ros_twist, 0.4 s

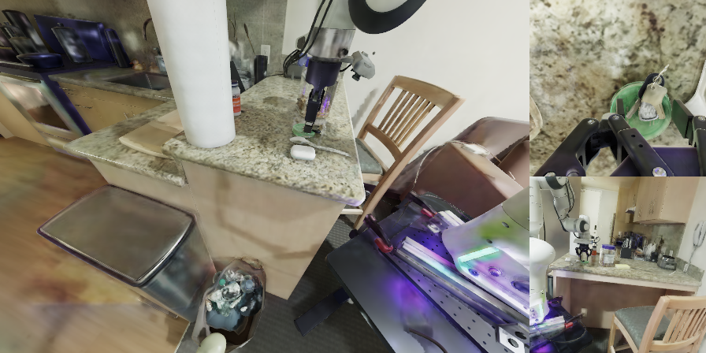R 447 222 31, 4 -4 -100, -68 73 -6, 53. Camera 97 571 239, 64 -38 -67, -47 -88 6

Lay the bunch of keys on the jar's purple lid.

twist: {linear: {x: 0.002, y: 0.004, z: -0.002}, angular: {x: 0.00, y: 0.00, z: 0.01}}
gripper: {position: 0.036}
